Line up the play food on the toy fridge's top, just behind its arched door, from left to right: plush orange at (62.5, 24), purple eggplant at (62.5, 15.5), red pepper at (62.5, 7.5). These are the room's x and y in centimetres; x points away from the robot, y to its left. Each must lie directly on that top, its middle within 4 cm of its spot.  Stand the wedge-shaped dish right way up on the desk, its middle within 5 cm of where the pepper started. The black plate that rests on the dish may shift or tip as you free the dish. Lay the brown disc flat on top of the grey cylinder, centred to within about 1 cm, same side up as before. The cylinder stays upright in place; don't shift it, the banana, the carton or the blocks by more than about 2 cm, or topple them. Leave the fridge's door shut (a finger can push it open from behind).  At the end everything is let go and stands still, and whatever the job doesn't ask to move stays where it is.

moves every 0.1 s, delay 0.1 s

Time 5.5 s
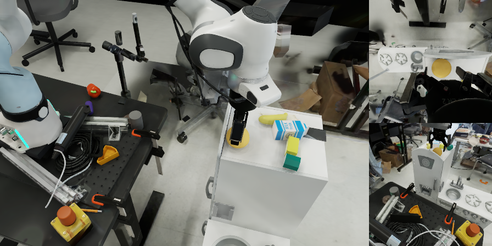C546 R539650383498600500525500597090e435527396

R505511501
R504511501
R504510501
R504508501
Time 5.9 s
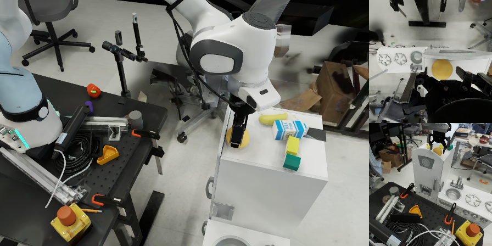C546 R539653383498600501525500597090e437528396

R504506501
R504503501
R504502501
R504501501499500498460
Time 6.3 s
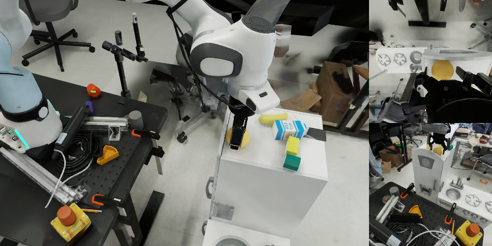C546 R539655383498600501525500597090e437529396

R504501501499500498460
R502501500499500499460
R501501500500500499460
R500501500500500499460
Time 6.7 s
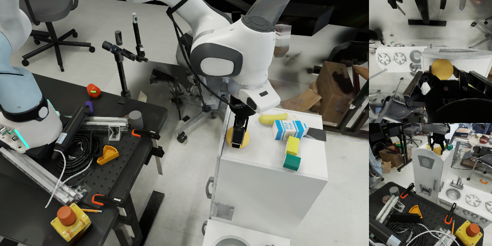C546 R540655384500600500525500597062e438529396

R499501500500500500460
R498501500500500500460
R498501500500500500460
R498500500
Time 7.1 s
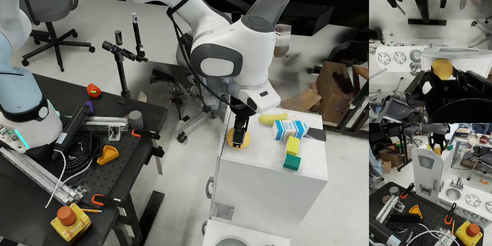C546 R541655384500600500525500597057e438529396

R498500500
R498500500
R498500500
R498500500
R498500500
R498500500
R498499500
R498499500
R498499501
R498499500
R498499501
R498499501
R498499501
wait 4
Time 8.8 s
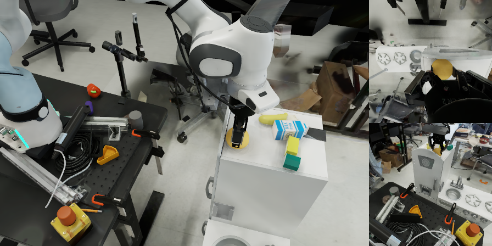C546 R540655384500600500525500597057e437529396

R503489507
R506478514
R510474526
R513473536
R512479530
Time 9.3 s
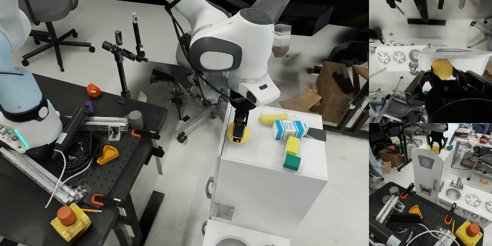C546 R541653386501600500525500597057e436528397

R515485533
R517490534
R516493526
R519497530
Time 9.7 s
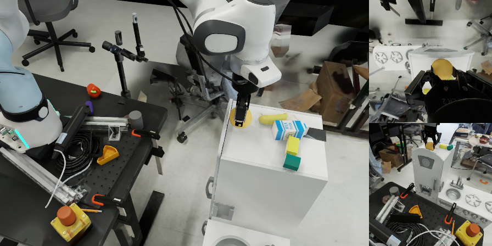C546 R543648398501600500525500597057e436527401

R521502532
R520504526
R521509526
R520511523
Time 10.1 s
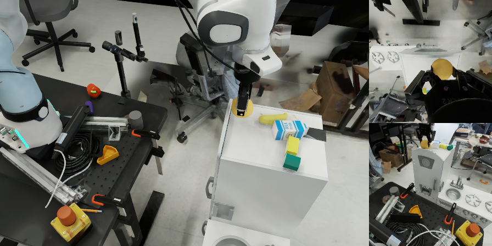C546 R546647408501600500525500597057e437528404

R520512522
R519511519
R517511514
R515511510
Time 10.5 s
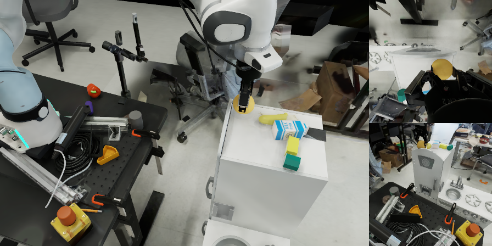C546 R548650414501600500525500597057e440530406

R514511507
R513511506
R513511506
R514511506
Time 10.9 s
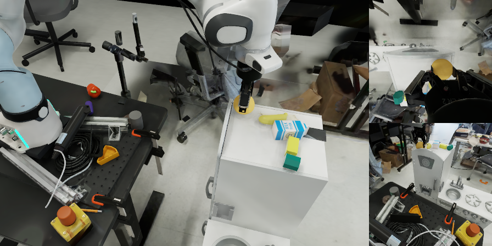C546 R549652416501600500525500597057e442532407

R514509505
R514507504
R514506503
R513504503
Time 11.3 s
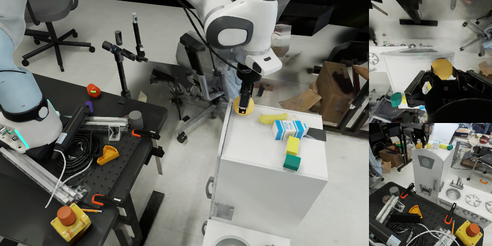C546 R549654417500600500525500597057e443533407

R512503502
R510502502
R509501501
R508501501
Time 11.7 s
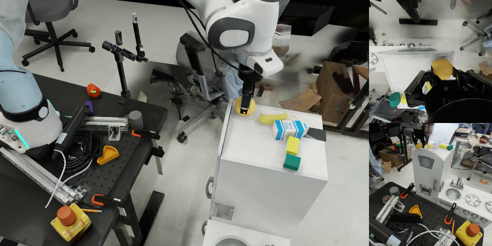C546 R551655418500600500525500597057e444535408

R506501501
R503501500500500501527
R501501499500500501527
R500500499500500500527
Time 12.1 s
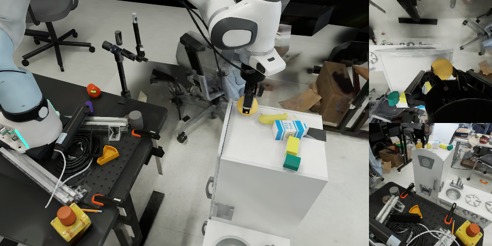C546 R552655418501600499525500597057e445536408

R499500499500500500520
R499499499500500500511
hold
hold
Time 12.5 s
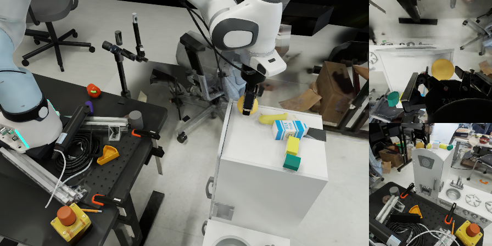C546 R553656418500600499525501597084e445536407

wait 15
R498500500
R498500500
hold
hold
hold
hold
R498487500
R497472500
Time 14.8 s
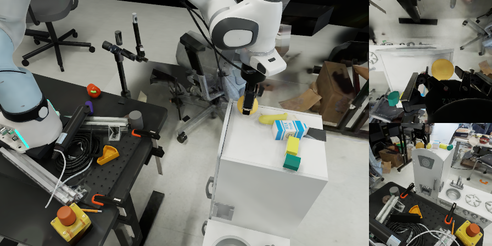C546 R553655418500600499525501597084e445536407

R490453499500497501500
R482439499500495501500
R464439498499489503500
R449444496498483504500
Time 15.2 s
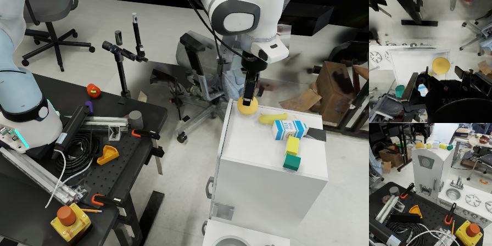C546 R550643417499600498524502597084e440530407

R442463495498481504495
R441478494498481504495
R442490494498481504495
R458497496499486503500
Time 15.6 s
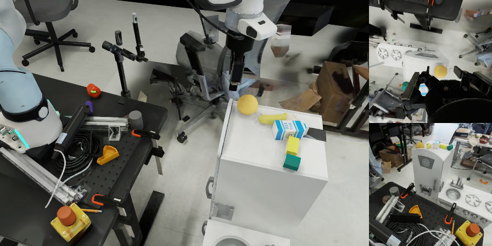C546 R535630416495600495509505599079e427520407

R460500496499486503500
R460500497499485502500
R456501496498483502500
R466500497499486501500
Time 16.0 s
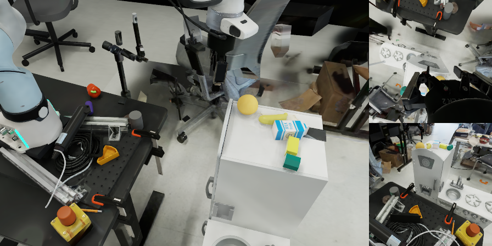C546 R524631415491599492498508600079e420515407

R466500498499486501500
R465500498499486500500
R461502498499484501500
R471501499499487500500
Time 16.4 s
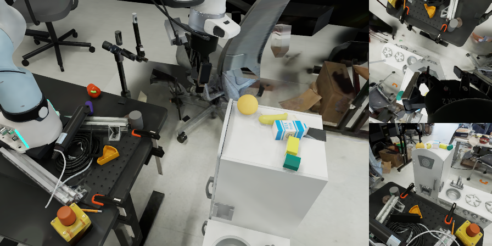C546 R509632414487598487484510598079e411512407

R471501500499487499500
R469501501499486499500
R464502501499484500500
R473501502500487499500
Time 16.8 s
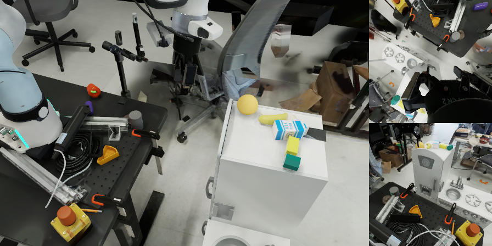C546 R497633413485597483473512595079e403509408

R472500503500487499500
R470499504499486499500
R465499504498485500500
R474498505499487499500
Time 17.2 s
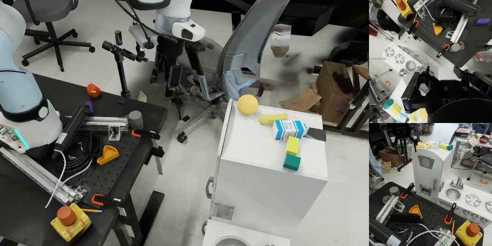C546 R485635413483596478462514592079e395508408

R472496506499487499500
R470495506499487500500
R465496506499485500500
R474495505499488500500
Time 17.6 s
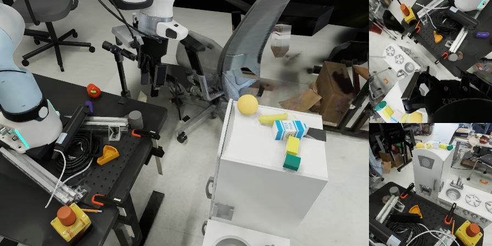C546 R473636413483595474453516587079e386507409

R471493506499488500500
R469492507499487501500
R463492509498486502500
R473492509499488501500
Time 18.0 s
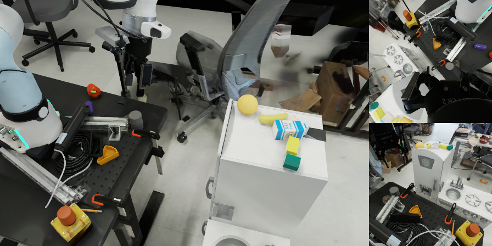C546 R462637414483593469444517581079e377507408

R471491511499487501500
R469491512499487501500
R463492515499486502500
R472492515500488501500
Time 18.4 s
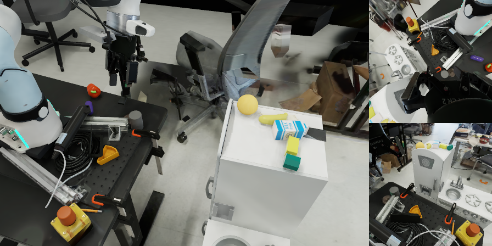C546 R450637415483591462436519574079e367508407

R471492518501487501500
R469492520501486502500
R464493523500485503500
R473493521501488502500
